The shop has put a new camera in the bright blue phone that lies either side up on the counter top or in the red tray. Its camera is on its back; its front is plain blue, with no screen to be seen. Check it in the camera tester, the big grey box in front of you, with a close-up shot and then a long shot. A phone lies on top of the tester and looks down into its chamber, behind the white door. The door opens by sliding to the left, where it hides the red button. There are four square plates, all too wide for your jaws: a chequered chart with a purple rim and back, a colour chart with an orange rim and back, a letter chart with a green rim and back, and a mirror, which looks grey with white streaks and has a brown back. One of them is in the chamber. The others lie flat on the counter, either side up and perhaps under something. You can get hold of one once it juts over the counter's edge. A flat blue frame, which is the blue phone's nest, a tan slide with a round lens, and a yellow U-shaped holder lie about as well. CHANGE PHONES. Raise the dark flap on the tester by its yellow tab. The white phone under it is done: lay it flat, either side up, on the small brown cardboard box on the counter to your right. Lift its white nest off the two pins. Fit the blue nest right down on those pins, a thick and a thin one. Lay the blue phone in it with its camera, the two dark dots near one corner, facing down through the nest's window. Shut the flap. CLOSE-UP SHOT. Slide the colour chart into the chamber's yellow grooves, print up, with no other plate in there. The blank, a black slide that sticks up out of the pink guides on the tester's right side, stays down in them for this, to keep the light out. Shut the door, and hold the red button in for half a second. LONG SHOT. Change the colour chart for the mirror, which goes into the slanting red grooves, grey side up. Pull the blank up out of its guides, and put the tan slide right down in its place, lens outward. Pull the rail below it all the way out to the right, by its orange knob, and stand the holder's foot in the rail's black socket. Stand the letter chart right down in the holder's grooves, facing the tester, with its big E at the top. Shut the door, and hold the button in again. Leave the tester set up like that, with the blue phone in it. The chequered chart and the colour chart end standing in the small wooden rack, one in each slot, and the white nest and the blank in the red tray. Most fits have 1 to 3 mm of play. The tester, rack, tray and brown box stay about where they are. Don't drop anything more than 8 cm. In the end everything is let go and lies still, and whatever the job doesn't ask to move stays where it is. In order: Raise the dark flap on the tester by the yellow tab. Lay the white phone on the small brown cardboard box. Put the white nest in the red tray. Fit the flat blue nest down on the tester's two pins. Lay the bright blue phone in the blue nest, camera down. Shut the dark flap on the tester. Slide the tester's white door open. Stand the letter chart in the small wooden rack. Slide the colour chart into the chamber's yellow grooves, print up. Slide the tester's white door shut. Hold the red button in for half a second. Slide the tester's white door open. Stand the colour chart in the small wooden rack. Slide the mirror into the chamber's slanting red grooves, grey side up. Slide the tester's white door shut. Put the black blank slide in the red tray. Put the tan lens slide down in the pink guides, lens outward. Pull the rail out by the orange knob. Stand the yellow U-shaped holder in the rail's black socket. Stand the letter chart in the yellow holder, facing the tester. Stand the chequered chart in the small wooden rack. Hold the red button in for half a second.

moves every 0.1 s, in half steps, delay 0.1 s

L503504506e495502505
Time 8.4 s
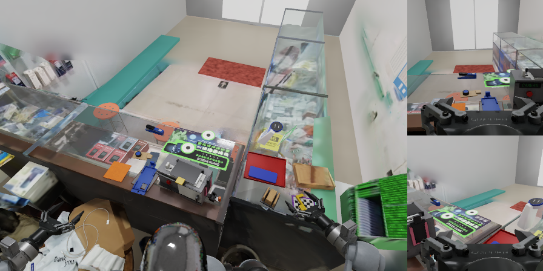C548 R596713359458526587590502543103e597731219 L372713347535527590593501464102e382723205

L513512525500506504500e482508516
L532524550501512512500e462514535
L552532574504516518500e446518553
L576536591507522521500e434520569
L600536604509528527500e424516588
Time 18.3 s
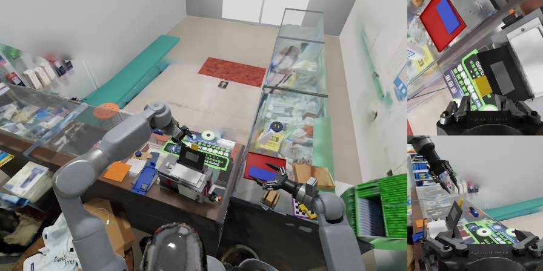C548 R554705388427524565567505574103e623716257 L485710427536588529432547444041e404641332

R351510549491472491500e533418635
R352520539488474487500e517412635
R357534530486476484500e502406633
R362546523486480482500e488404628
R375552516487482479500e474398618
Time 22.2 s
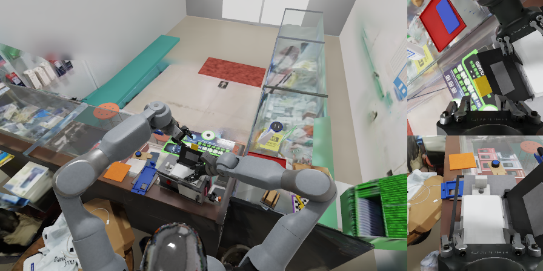C548 R478744403437571530544500590064e593654333 L485710427536588529432547444041e404641332

R500466504e494478485
R500484504e493484493
hold
hold
hold
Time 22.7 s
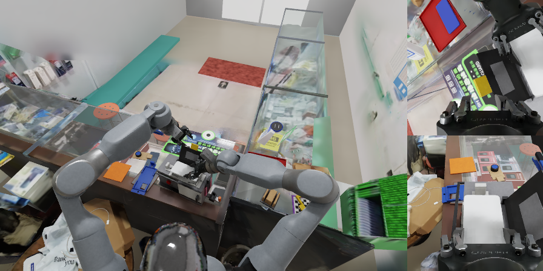C548 R478740404437571531544500590064e593652330 L485710427536588529432547444041e404641332

hold
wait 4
R510484497500504502490e512498486
R533442486503516506490e544496446
R558400465507528509490e580502399
R566378433509528511490e597516371
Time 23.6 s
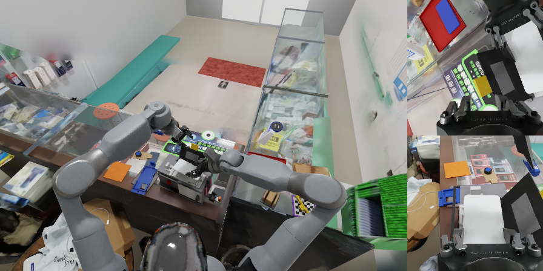C548 R485730402439568540555500584064e600653321 L485710427536588529432547444041e404641332

R559390406509522511490e594536367
R542418404509514509490e577548390
R521454427506506503490e548540432
R506482465e519520473
R501496490
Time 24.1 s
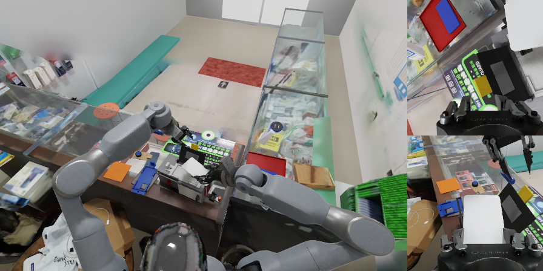C548 R495712385441562551565499576064e616659300 L485710427536588529432547444041e404641332

hold
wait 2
R509498525500506504490e501506506
R540492598503526512490e502514520
R598498687507554521490e503528540
R670524745507580523490e504542552
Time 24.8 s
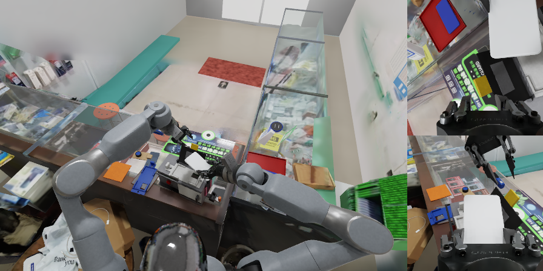C548 R503710404447555564577501563064e617662303 L485710427536588529432547444041e404641332

R741570750502596520490e505552556
R661558643497558510490e502534534
R685580612495558507490e503536528
R742600611499576504490e502544532
R686590570494556501490e503534522
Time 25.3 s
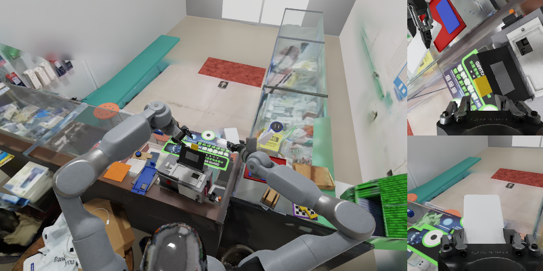C548 R557727447495550586599510500064e617671312 L485710427536588529432547444041e404641332

R639578531494540499490e502528516
R610550523498532498490e500520514
R576542511496520499490e501514508
R516512502
hold
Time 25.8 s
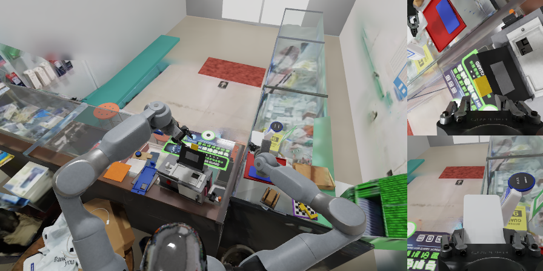C548 R578739452513553584597509479064e618677315 L485710427536588529432547444041e404641332

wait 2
R525504505500508500490e500504504
R586520513498526502490e499512510
R663544516493550505490e498522518
R728568502487570506490e495534527
R760584470483582506490e496542529
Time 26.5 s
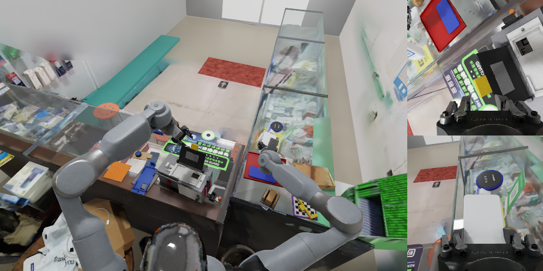C548 R607746453537558573585510449064e617681318 L485710427536588529432547444041e404641332

R765596429481588506490e495546527
R741598395481586506490e495546525
R697588381481578506490e495544521
R642568392482562504490e496536517
R582542429490538503490e497524510
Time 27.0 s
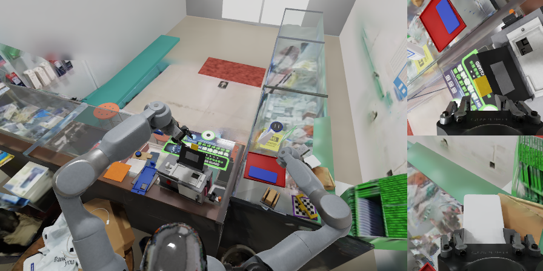C548 R661769429568570522531500405064e617690323 L485710427536588529432547444041e404641332

R531516474496514500490e499510504
R505502495
hold
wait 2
R498514500
R498522500
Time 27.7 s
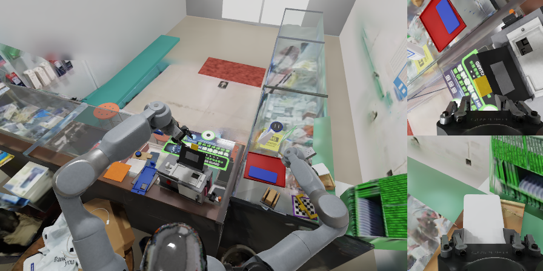C548 R665771425569570517525499403064e616693324 L485710427536588529432547444041e404641332

R498522500498500502490
R500518498
R502514500
R502514500
R500510500
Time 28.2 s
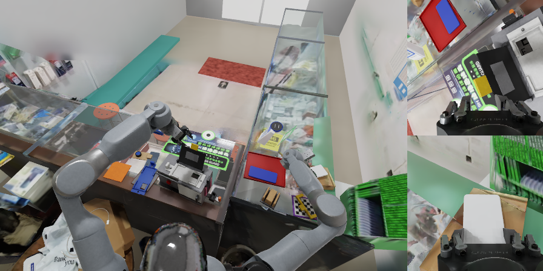C548 R665776425568571517525499403064e616694325 L485710427536588529432547444041e404641332

R500510500
R500510500
R502512500
R502508500
R502504498
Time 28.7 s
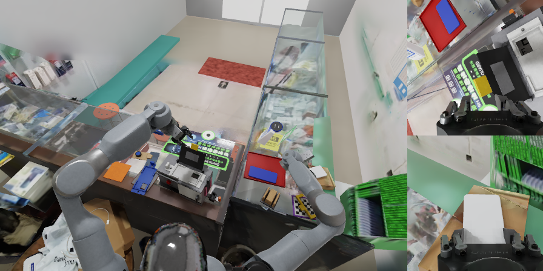C548 R665778425568571517525499403064e615695325 L485710427536588529432547444041e404641332

hold
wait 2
L479508539511500507500e508498503
L434522617532504518500e523498509
L397528662546510529500e534500514
L405522627535510526500e526502511
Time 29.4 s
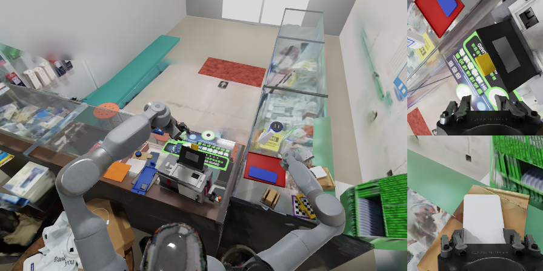C548 R665778425568571517525499403064e615695325 L474713446528584546424548457041e407641333

L454508552514504512500e513500504
L489498511
hold
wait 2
L495502505502502502500e500500500
L484512518505504505500e502502504
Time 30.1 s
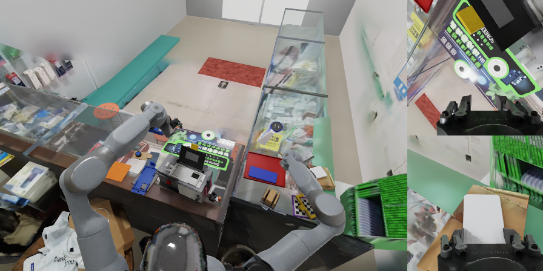C548 R665778425568571517525499403064e615695325 L468714453524583551420547462041e410641334

L472528532509506509500e505506507
L459544541512510515500e508510513
L449560543512514519500e510514515
L445572541511520523500e514516518
L439582532509524525500e515518520
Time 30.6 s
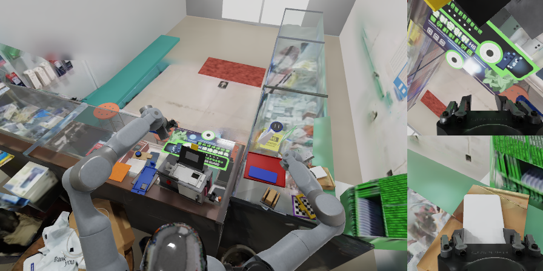C548 R665778425568571517525499403064e615695325 L458725463519580557410538477041e412644337

L436592520505528528500e515520520
L434604502498532529500e517520522
L432612484491534527500e519522522
L426610469487532526500e517522520
L422608453481530525500e516522518
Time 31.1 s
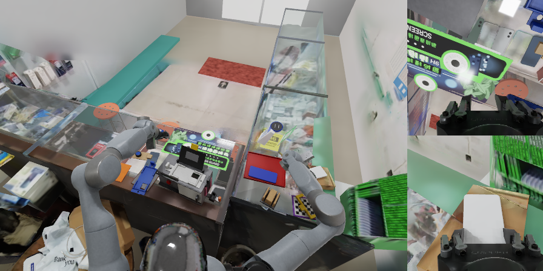C548 R665778425568571517525499403064e615695325 L442750463516585550401515506041e416648342

L424602443477528523500e516522518
L424590437476524521500e514520516
L428574438478518519500e512516513
L438560441480514515500e511514511
L456546451481510510500e509512509
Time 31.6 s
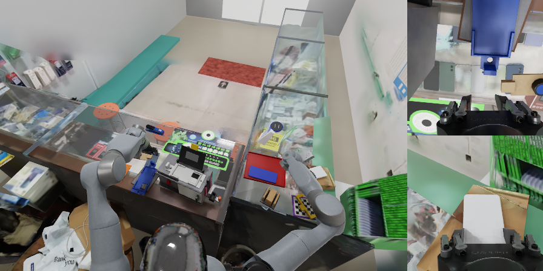C548 R665778425568571517525499403064e615695325 L424771448508595530403501525041e419652345

L472528469489504505500e505508505
L489510491e502504502
hold
hold
hold
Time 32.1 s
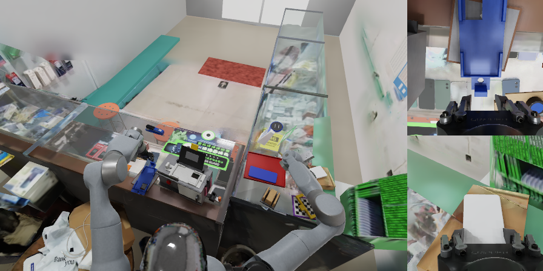C548 R665778425568571517525499403064e615695325 L420774444507597525403500526041e420654346

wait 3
R500500500500500500521
R500500500500500500521
R500500500500500500518
R500500500500500500506
hold
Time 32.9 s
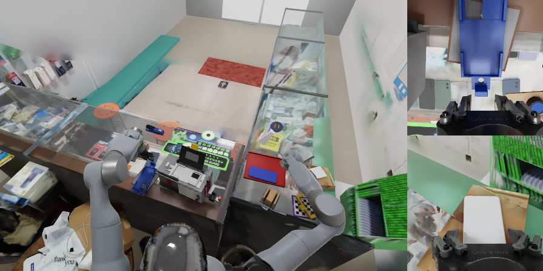C548 R665778425568571517525499403083e616695325 L420774444507597525404500526041e420654346

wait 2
R490490499
R481480496
R471470496
R467466494
R469470496500500500461
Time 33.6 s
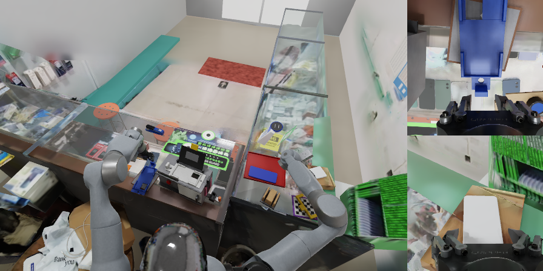C548 R660773424568571516525498403084e616693324 L420774444507597525404500526041e420654346

R473476497500500500461
R486486500500500500471
R494494501500498502490
hold
hold
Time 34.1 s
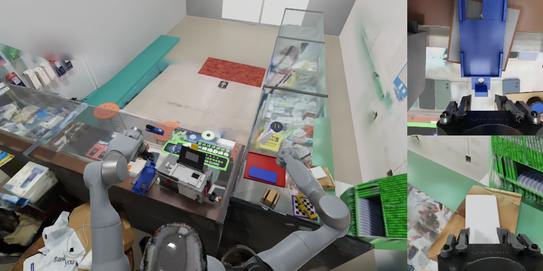C548 R657770423568571516525498403046e617691323 L420774444507597525404500526041e420654346

hold
R477488525504492500500e497494504
R416454583510468503500e491478511
R323400649521438503500e484456516
R225342683531412504500e476434517
